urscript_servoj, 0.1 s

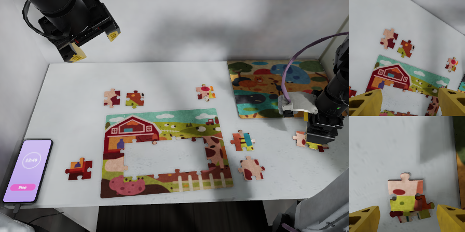R joints -28 100 65 -54 1 -101, 266 -372 54, -1 -1 -100, 96 -28 0, 56. L joints -17 92 97 -70 0 -46, 350 121 252, 39 -12 -91, 42 -86 30, 56. Camera -37 -8 571, 56 -4 -83, -5 -100 2
servoj([-0.4803, 1.7512, 1.1269, -0.9479, 0.0118, -1.7674]) # right
rq_move(104) # right
servoj([-0.2985, 1.6096, 1.6888, -1.2303, 0.0025, -0.8029]) # left
rq_move(104) # left

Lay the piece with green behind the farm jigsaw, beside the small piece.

servoj([-0.4827, 1.7682, 1.0913, -0.8976, 0.0111, -1.7688]) # right
